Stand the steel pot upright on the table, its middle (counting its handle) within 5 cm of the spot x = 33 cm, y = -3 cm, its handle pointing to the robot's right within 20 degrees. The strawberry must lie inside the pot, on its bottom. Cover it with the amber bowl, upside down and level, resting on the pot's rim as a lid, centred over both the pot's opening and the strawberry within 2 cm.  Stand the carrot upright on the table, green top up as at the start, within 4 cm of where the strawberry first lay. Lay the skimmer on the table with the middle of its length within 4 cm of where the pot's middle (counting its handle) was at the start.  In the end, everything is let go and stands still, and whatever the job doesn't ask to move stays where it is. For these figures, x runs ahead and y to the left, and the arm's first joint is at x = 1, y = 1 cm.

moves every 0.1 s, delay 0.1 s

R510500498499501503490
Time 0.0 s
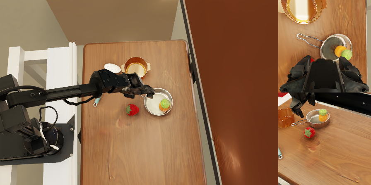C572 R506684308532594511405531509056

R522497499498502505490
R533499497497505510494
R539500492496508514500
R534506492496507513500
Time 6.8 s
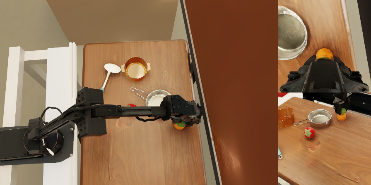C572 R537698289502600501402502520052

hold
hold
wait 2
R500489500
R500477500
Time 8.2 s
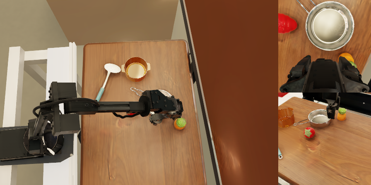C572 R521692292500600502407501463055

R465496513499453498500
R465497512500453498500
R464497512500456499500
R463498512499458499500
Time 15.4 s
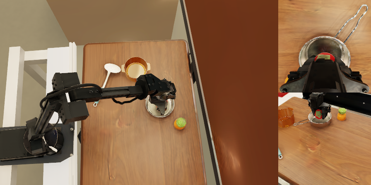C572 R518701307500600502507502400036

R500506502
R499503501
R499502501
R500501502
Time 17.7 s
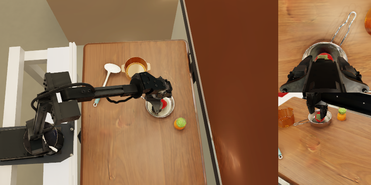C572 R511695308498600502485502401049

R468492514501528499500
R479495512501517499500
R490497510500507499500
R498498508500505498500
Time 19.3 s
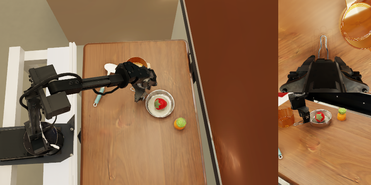C572 R505699315501600503451503413039

R499511500
R499506501
R499503501
R499502500
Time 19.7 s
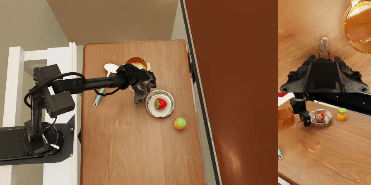C572 R505701315500600502451502413039

hold
hold
hold
hold
hold
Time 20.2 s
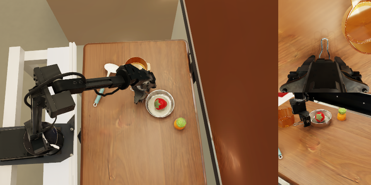C572 R505702315500600502451502413039

hold
R500500500500500500461
R500500500500500500461
R500500500500500500476
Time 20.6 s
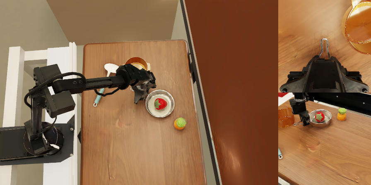C572 R505702315500600502451502413020

R500500500500501500481
R500500500500500500481
R500500500500500500481
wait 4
R500495499
R501490498
R502489492500509500490
R503489486500518500490
R504489480501527500490
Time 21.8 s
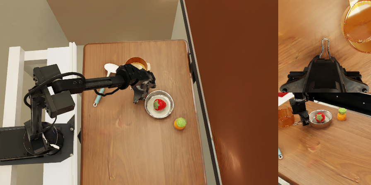C572 R505701315500600502442501419020

R505490476501533500490
R506492474500536500490
R506492476500537500490
R506493478500536500490
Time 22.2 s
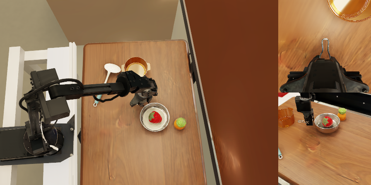C572 R507699306501600502410501457020

R505495478500536500490
R505496478500536500490
R505495478500536500490
R505495479500536500490
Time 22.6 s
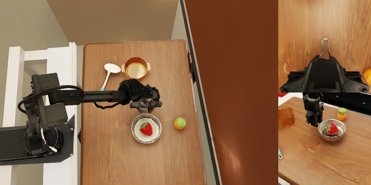C572 R509699298501600501400501509020

R505495480501536499490
R504496481500536499490
R504496480500536500490
R504496481501535500490
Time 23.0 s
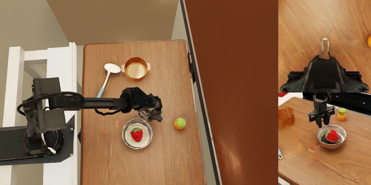C572 R510698291501600500419501558020

R505496480500536499490
R504496480500536499490
R504496481500535499490
R504496481500536500490
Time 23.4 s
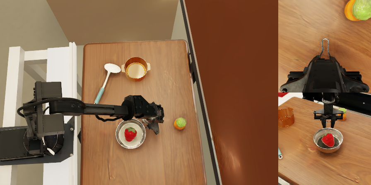C572 R510698285500600499460501591020

R505496481500536499490
R505497480500536499490
R505496480500536499490
R505496479500536499490
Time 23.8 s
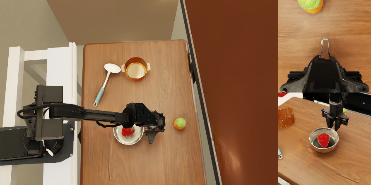C572 R509698279499600499512501599020

R505497479500536499490
R506498478500535499490
R506497477500535499490
R506497476500536499490
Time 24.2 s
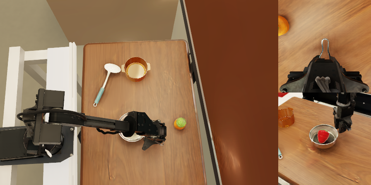C572 R509698273499600499560501580020

R506498475500536499490
R506500476500532499490
R505500476500529499490
R505501479500524499490
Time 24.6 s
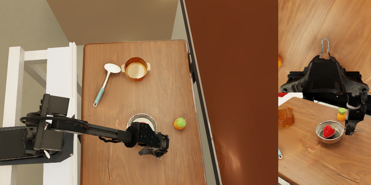C572 R510699267499600500588501547020

R504502481500519500490
R504503484499513500490
R504504486499508499490
R503504491500504499490
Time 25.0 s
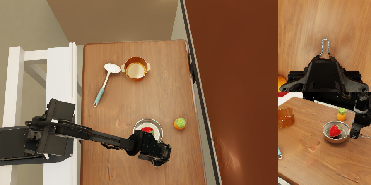C572 R510701263497600500597503525020

R503504493
R503501494
R503500495
R503499495
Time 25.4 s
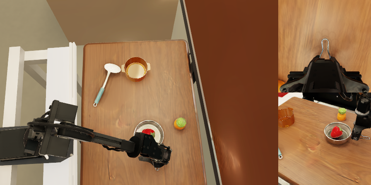C572 R511702262498600500597502524020

R502500495
R501500495
R502500495
R501500496
R500500497
hold
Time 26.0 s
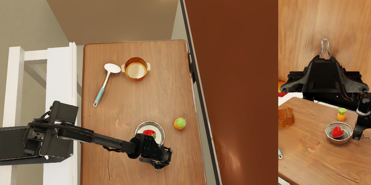C572 R511702261498600500597502523020

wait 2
R500500500500500500519
R500500500499500500519
R500500500500500500515
R501498501
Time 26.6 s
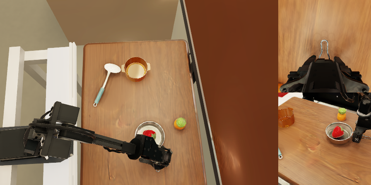C572 R511703261498600500597502523038

R501498501
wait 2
R500485500
R500472500
R500475502
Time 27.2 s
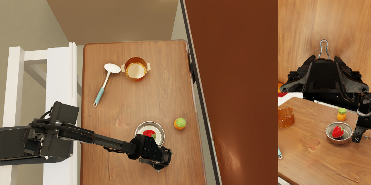C572 R511699261497600500597503523038

R500483502
R488489515499489500500
R478488526499478501500
R470491536499463501500
